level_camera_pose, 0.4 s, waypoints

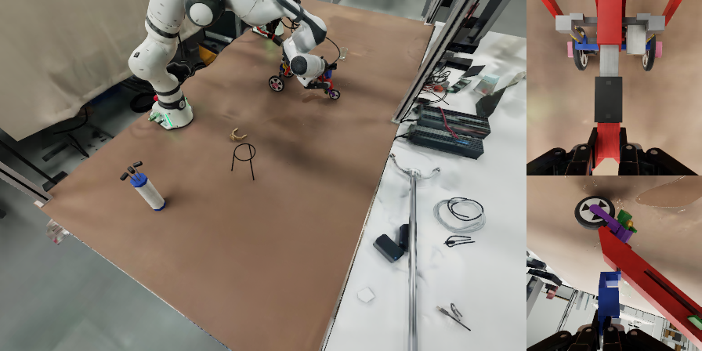R 315 681 1116, 53 46 71, -84 33 42, 6. L 32 588 1265, -17 98 10, -44 2 -90, 23. Camera 852, -1 82 57, 100 2 0
R579670529553546571416533542006 L508647566483598510456502410023

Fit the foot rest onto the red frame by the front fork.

R582671527541549577410507544000 L508647566483598511456502410000
